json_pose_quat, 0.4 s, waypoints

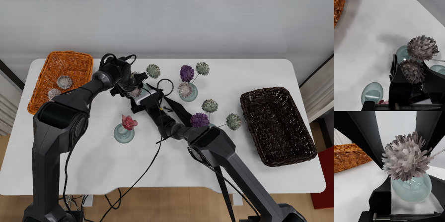R 507 122 34, 81 57 -15, 57 -82 0, 80. L 478 138 92, 25 -8 -97, 46 -87 19, 41. Camera 3 5 907, 43 0 -90, 2 -100 1
{"right": {"position": [0.507, 0.122, 0.034], "rotation": [0.197, -0.722, -0.229, -0.622], "gripper": 0.080}, "left": {"position": [0.478, 0.138, 0.092], "rotation": [0.071, 0.960, 0.247, 0.110], "gripper": 0.041}}

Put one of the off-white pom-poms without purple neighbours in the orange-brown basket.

{"right": {"gripper": 0.069}, "left": {"position": [0.445, 0.154, 0.133], "rotation": [0.073, 0.960, 0.248, 0.106], "gripper": 0.028}}
